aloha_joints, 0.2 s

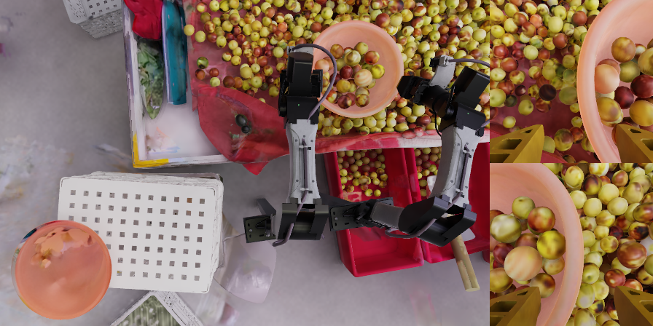R joints -30 91 74 -44 -22 -6, 368 -272 289, 58 11 -81, -22 -93 -29, 50. L joints -10 99 83 -42 14 -7, 426 25 295, 48 -32 -82, -18 -95 27, 49. Camera 204 241 1312, 1 -3 -100, -13 -99 2
[-0.173, 1.720, 1.441, -0.726, 0.245, -0.128, 0.52, -0.527, 1.592, 1.283, -0.762, -0.385, -0.102, 0.53]

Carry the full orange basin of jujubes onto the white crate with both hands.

[-0.188, 1.736, 1.468, -0.725, 0.225, -0.136, 0.54, -0.522, 1.593, 1.274, -0.750, -0.403, -0.092, 0.53]
